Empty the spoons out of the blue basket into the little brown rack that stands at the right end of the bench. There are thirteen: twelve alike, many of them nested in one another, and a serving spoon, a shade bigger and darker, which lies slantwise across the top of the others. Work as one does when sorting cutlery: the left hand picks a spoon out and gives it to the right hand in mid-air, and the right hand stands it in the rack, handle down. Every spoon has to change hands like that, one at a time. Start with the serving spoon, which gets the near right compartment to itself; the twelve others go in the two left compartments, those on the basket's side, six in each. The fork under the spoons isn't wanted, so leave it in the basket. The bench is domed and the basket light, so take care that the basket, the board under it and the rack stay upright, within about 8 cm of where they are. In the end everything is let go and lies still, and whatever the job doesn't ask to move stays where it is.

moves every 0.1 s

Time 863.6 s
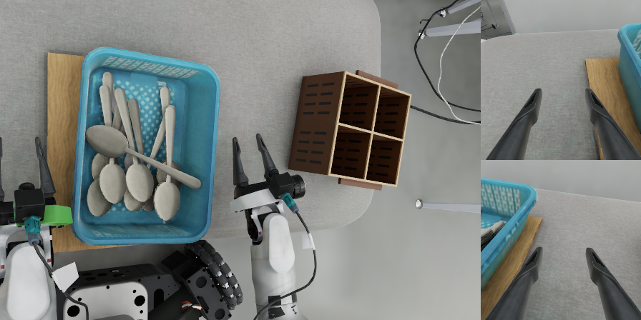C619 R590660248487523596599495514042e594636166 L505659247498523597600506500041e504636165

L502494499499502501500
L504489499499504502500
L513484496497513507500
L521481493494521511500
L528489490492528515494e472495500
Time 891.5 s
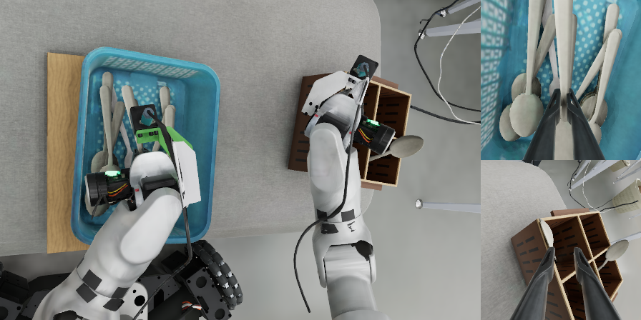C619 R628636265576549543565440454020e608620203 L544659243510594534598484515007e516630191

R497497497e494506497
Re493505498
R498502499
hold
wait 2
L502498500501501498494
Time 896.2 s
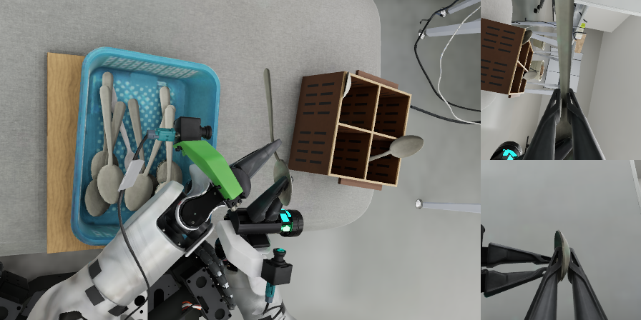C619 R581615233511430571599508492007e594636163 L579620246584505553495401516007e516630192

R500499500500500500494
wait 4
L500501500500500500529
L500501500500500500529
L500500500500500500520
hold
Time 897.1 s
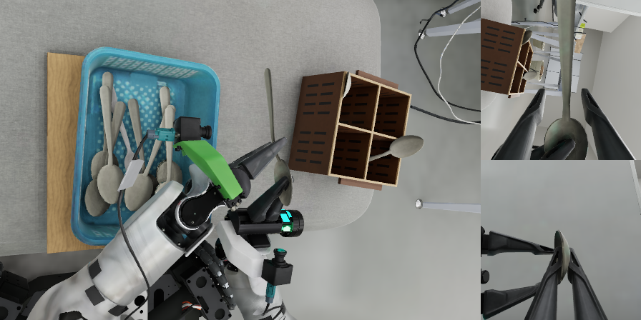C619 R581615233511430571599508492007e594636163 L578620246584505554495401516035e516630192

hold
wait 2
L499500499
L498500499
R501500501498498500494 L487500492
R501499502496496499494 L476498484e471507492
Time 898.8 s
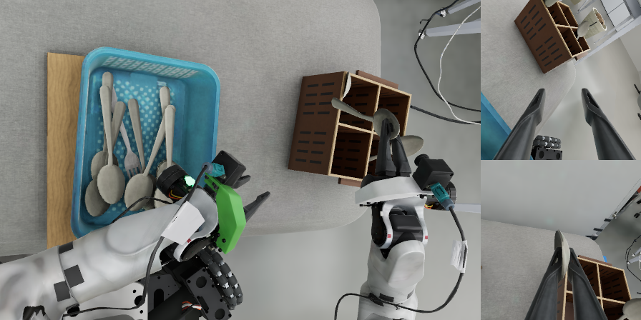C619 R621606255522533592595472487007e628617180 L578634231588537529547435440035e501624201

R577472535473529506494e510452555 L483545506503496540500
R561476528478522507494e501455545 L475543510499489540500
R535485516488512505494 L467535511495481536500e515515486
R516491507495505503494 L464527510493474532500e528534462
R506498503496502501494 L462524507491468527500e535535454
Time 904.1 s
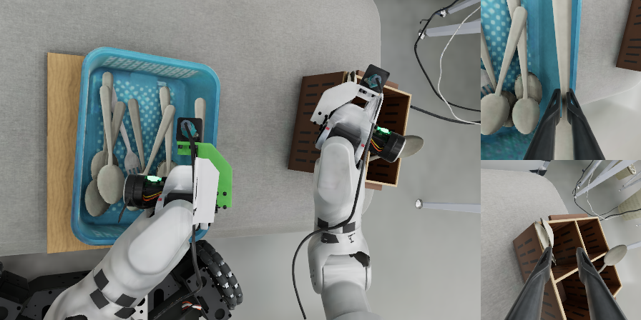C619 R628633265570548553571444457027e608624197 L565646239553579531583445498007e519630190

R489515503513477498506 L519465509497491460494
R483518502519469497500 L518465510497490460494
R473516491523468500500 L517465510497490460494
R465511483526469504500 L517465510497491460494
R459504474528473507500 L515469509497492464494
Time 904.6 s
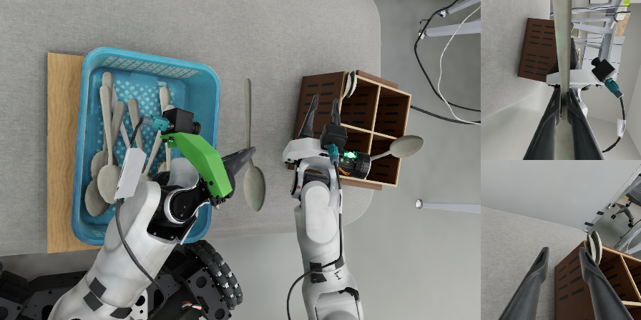C619 R613639262527514595589459481030e611631179 L575627244588524542521403512007e519631189

R455497467530475510500 L513472508498493469494
R454489460531480513500 L509481505499495480494
R454484456532485515500 L505490502499498490494
R457479453534491516500 L503495500500499495494
R461476450534496517500
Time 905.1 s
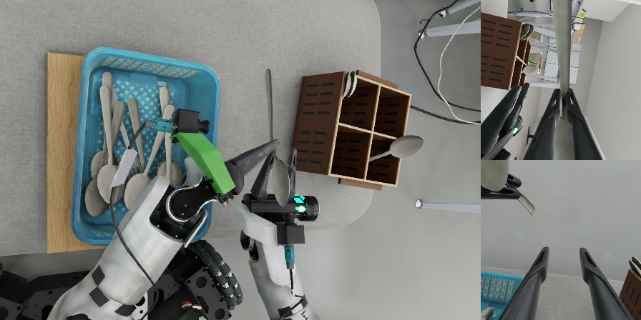C619 R588630239502454589599491493030e601635163 L578620246588502547494401515007e519630189

R469479454529500515500 Le490499506
R477483460524503512500 Le488499508
R487489475514503507500
R495495489506502503500
R499497495504501501500
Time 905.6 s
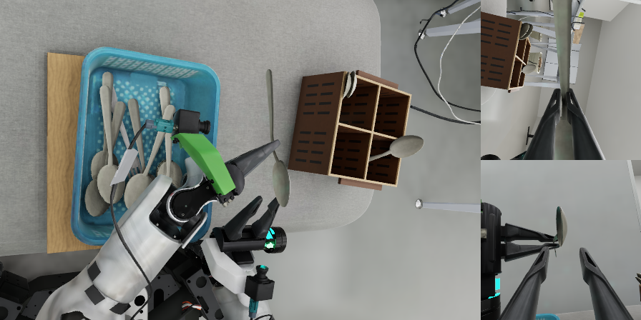C619 R579623225513431572599509491030e591635157 L578620246588501547494401515007e517630191

R500499498 Le492499506
Le492499505
hold
hold
hold
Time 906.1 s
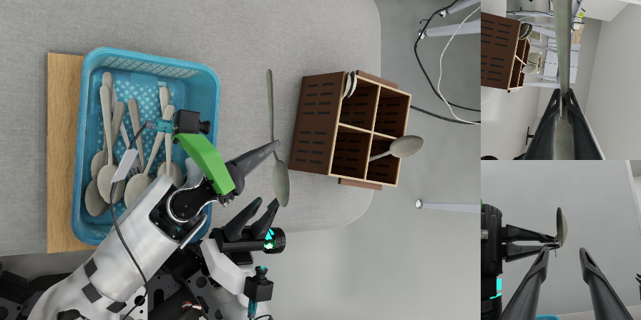C619 R579623225513431571599509491030e591635157 L578620246588501547494401515007e516630192

hold
hold
hold
hold
R501495504
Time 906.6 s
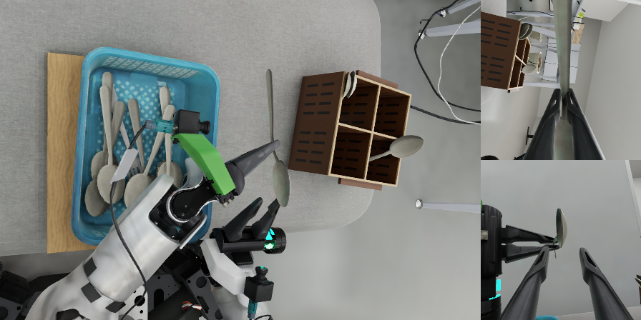C619 R579623225513431571599509491030e591635158 L578620246588501547493401515007e515630192

R502491508
R503483515501501499500
R504478521
R503484514
R502491506
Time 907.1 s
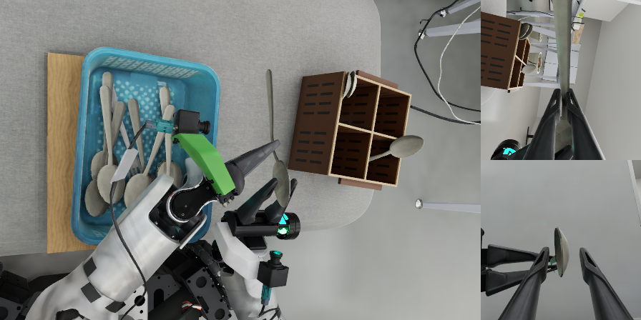C619 R580616232513431571599508490030e591636162 L578620246588501547493401515007e515630192

R501496503501501499470
R501498501501501499469
R500500501500500500484
R500500500500500500493
R501500500500500500493
R501500500500500500493
R500500500
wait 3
L500500500500500500529
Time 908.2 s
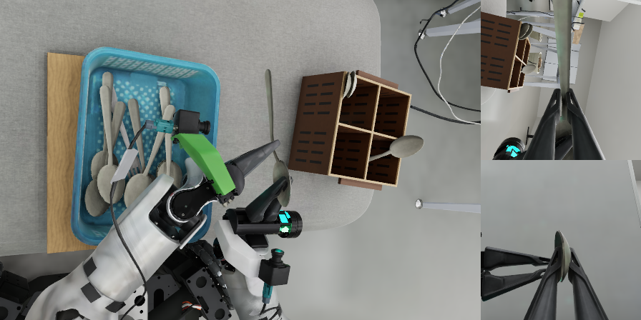C619 R580615233512430570599507490007e592636163 L578620246588501547493401515011e515630192

L500500500500500500529
L500500500500500500520
hold
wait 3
L499500500
L498500499
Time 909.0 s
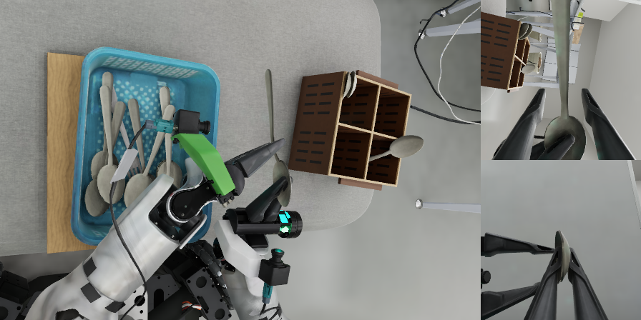C619 R580615233513430570599508490007e592636163 L578619246588501547493401514035e515630192

R503498501498500500493 L486501493
R505497501496499499494 L474501486e471507491
R518493503487497496493 L475503488505500502500e468504494
R529488506478496493493 L481504491511501504500
R540483508471498490493 L487507495521502509500
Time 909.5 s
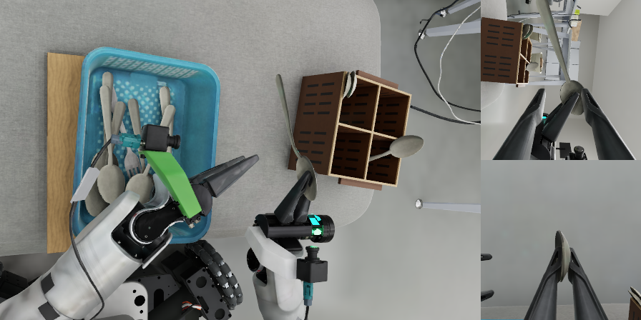C619 R588612235507445584600501492007e600634158 L568620241588498547495400506035e504632189

R548481511466500489493 L492511497529503514500
R553480517463504489493 L493517498529505521500
R557478522461508489493e550477529 L492522498528507527500
R562477529460513491493e548471549 L490527500522506532500
R567476536459517493493e546460562 L488532501517504536500
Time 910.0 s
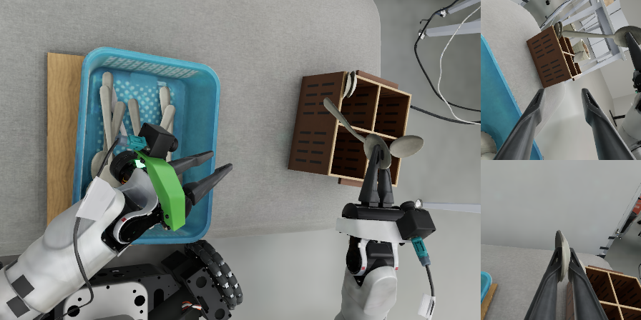C619 R615606246514509599597481488007e623623168 L563632240590520539538421453035e494627194

R571476543460521497493e539448570 L482534503509500539500
R572475546462524501494e526439571 L478536505503496541500
R557478538473521504494e509448556 L473534506498490540500
R545484531479517505494e496458546 L468532506494484539500
R524489518490509503494 L466527504491479535500e518512494
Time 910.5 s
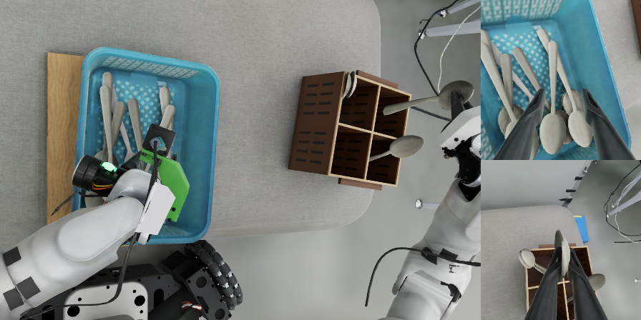C619 R643599264540558571592474470007e631602195 L549650243546574549588469464035e491622200

R507493507497504502494 L465523503490474531500e536530476
R502499502 L466523499489470526500e543531470
L465522497488468524500e542524474
Re504494497 L473517495490474517500e533516480
Re505493496 L484511494493484509500e522510486
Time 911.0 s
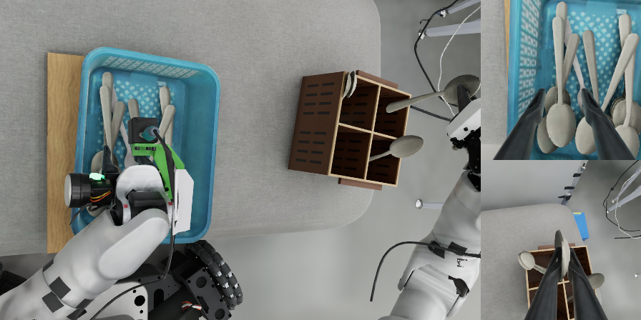C619 R644598265541560569591475468007e631599197 L537657244501588548600499500035e504631192

R502498499 L497504497497496501500
hold
hold
hold
hold
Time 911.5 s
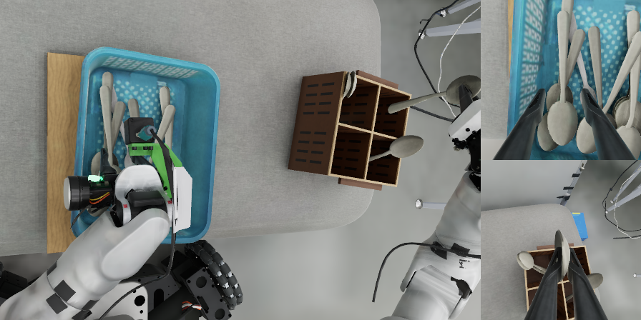C619 R644598265541560569591474468007e631598197 L536657244499588547600500502035e506631190

hold
hold
hold
R499503501 L500505500498500500481
R499506501500501499494 L500510500496500500481
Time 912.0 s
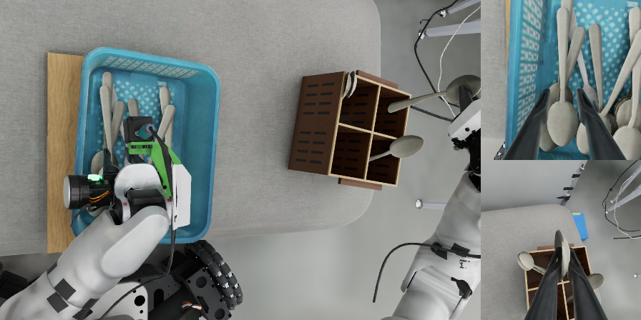C619 R644598265541560569591474467007e631599197 L536659244499590545600500502022e507631190

R496520501498504496494 L499519500492500500490
R493531501496506493494 L499526500488500500500e515499501
R491544502495507491494 L500521500492500500500e514500500
R490552503495509489494 L501516499496500499500
R490555503494509490494 L500511500
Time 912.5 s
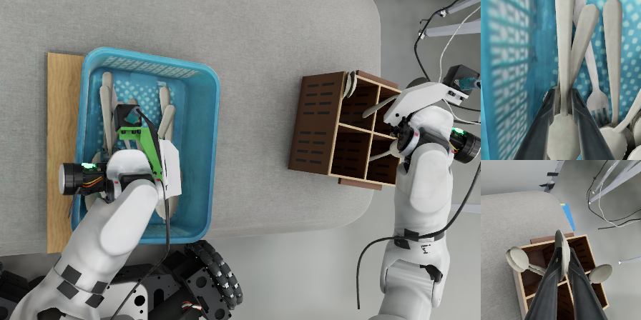C619 R641619266560556557580458457007e626606198 L536669243500595532600500501016e511631191

R490553504494509490494 L500507500
R493543503495507492494 L500504500500500500484
R494532502497505495494 L500502500500500500484
R497521501499503497494e482514503 L500500500500500500494
R497514501e485513500 L500500500500500500494
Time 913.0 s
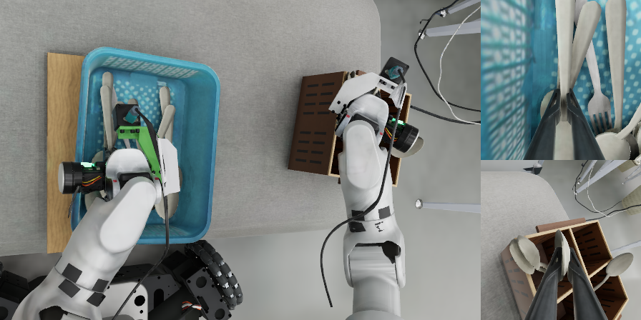C619 R639636268571551548570447452007e617614202 L536671244500595532600500501007e511631191

R498510499 L500500500500500500494
R499504500
R500502500499500500514 L500495500
R500501500499500500514 L500490500501500499494
R499499499500500500510e494506498 L499480501503500498494
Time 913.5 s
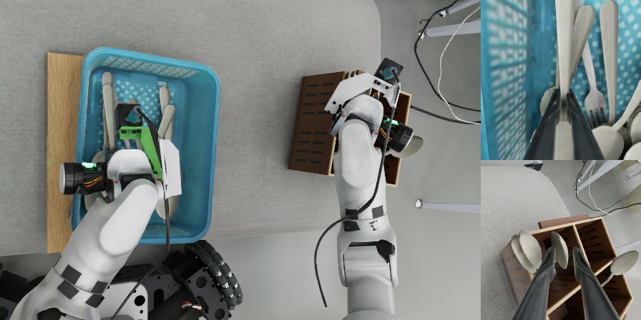C619 R639638267572551547570447452019e615616202 L536667244501594533600498501007e511631191

R498499499e493508498 L499474500503500497494
R490495494 L499479501503499497494
R484486490 L499487501
R484484489 L498494500
R484484488e495509494 L499498501
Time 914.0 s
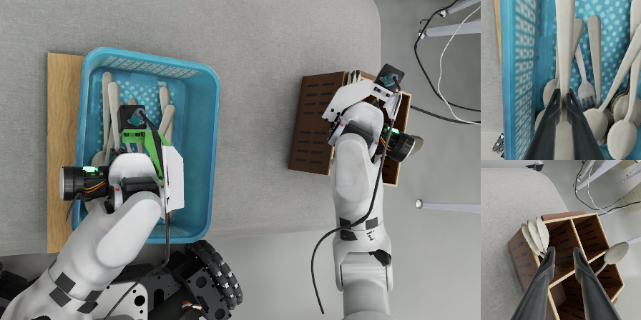C619 R632631263572552547570447452019e615618200 L536660244505593536600495501007e509631191

R490490493e490511495 L499500500
R495499497
R498500499
Le504501497
Le504501497
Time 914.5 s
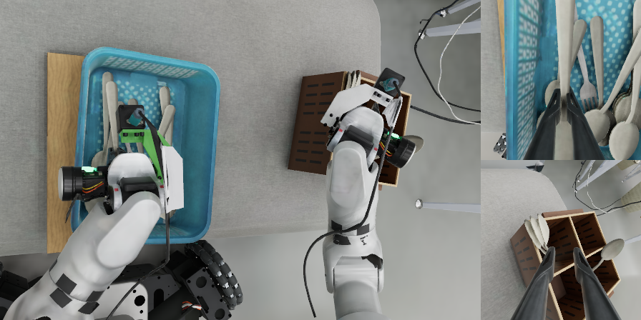C619 R630630262571552547570447452019e613620199 L536660244504593536600495502007e509631191

hold
hold
hold
hold
L503499501501501498494
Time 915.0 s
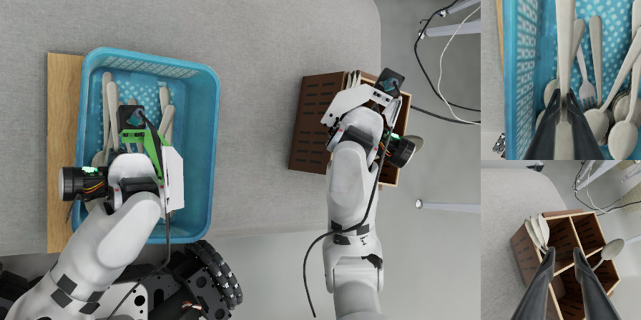C619 R630630262571552547570447452019e612621199 L536660244505593536600494501007e510631190

L507498501501502496494
R500501500 L523494501502505486494
Re491507498 L538490502504508477494
R498505502502492498511e492511492 L549481501505508468494
R495510504503486497511 L555473500504507462494
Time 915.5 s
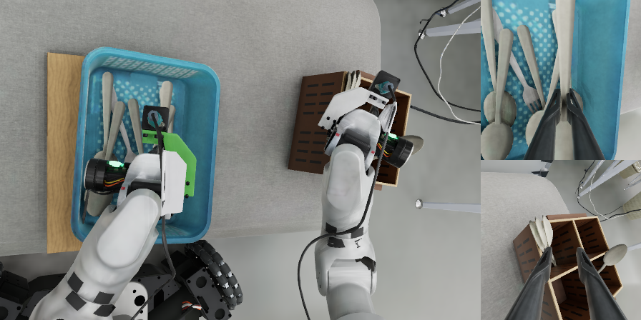C619 R630631263569550552572447455025e611623198 L551654244539584539592462490007e515632189

R487516505507475495506 L551465499502502460494e515498497
R479521506511465495500 L546461499500499459494e505498501
R467522496515463500500 L537458500497496460494
R457518489519462505500 L529456501493494460494
R452511480523466510500 L521459504489492462494
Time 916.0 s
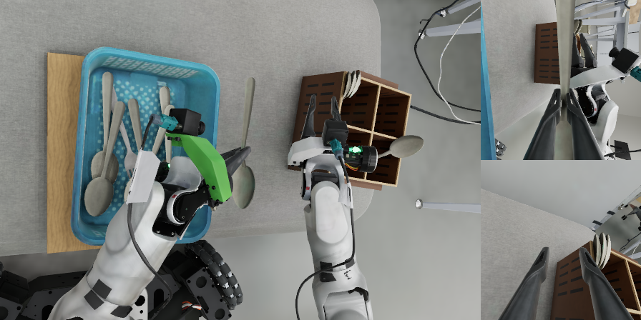C619 R612640262517524595589455495030e614629180 L575630244587528541531405498007e519631188

R449503473525471514500 L514464505486490466494
R452494467527478518500 L508474505487492475494
R456486463529484522500 L504483504489495482494
R463480460531492522500 L502491503494497490494
R470476458531499522500 L501497501498499497494
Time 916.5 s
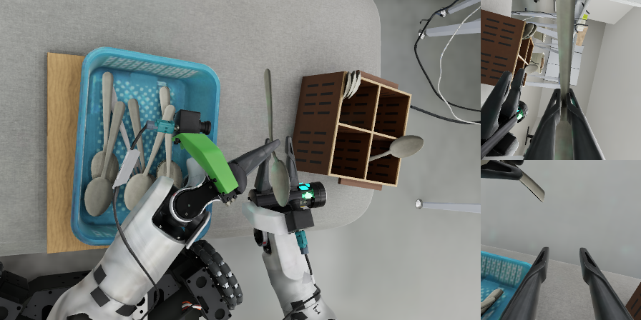C619 R588632244488467594599487508030e606633165 L578620246588505548495402518007e519630190

R476476456530505519500
R480477455530510517500 Le490499507
R486484465522511511500 Le487499509
R490490474514509506500
R495495486508505503500
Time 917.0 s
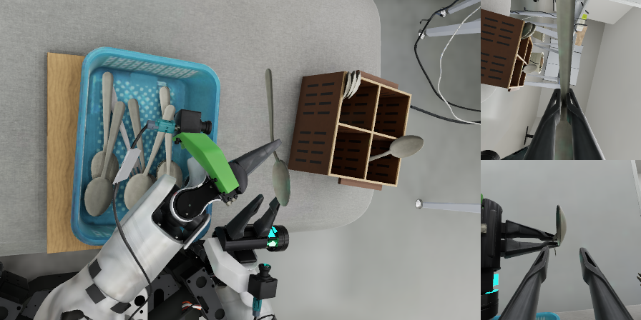C619 R579623226511432573599508492030e592635157 L578620246588504548495402518007e517630192

R499499495503502501500
R501499498 Le490498507
R501499499e504500502 Le490498507
Re504501502
hold
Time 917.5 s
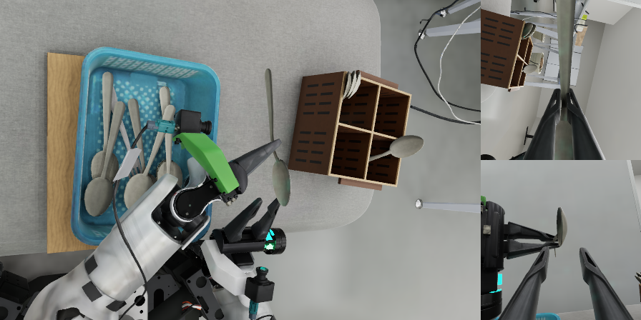C619 R579624225513432572599509491030e592635157 L578620246588505548495402519007e515629193

hold
hold
hold
hold
hold
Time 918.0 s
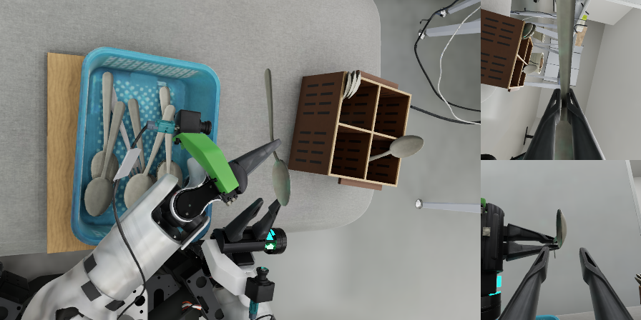C619 R579623225513431571599509491030e592635158 L578620246588505548495402519007e515629193

hold
R501496505
R501491509500500501500
R503484516501501502500
R504479521
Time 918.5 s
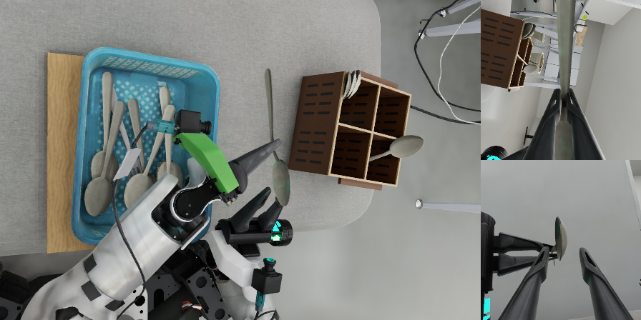C619 R580618230514431571599511491030e592635160 L578620246588505548495402519007e515629193

R503485514
R502493507
R501497503500500500470
R500499501500500500470
R500500500499500500484
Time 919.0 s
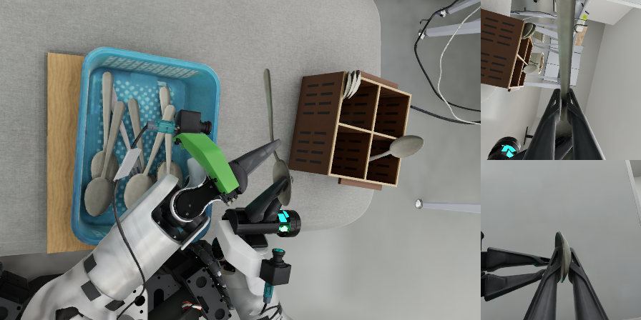C619 R581615233514431570599511491007e592636163 L578620246588505548495402519007e515629193

R500500500499500500493
R500500500500500500493
R500501500500501500493
R501500500
R501500500
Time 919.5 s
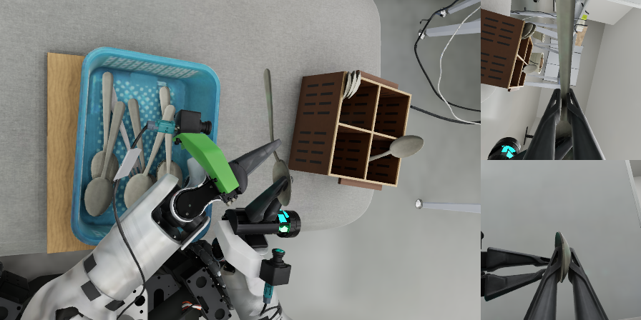C619 R581615233515431571599511490007e592636163 L578620246588505548495402519007e515629193

hold
hold
L500500500500500500529
L500500500500500500529
L500500500500500500520
hold
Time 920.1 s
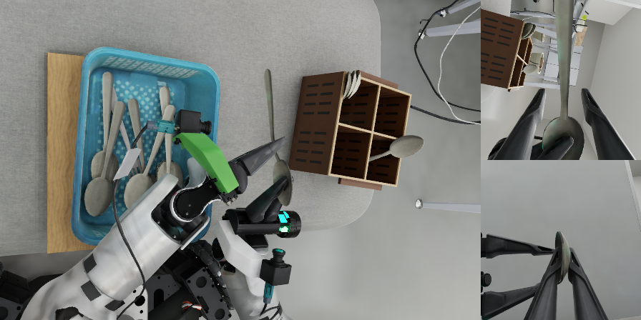C619 R581615233515431571599511490007e592636163 L578620246588504548495402519035e515629193

hold
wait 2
L499500499
hold
R502499501498499500493 L486501493
R505498501496498499493 L474500486e470507491
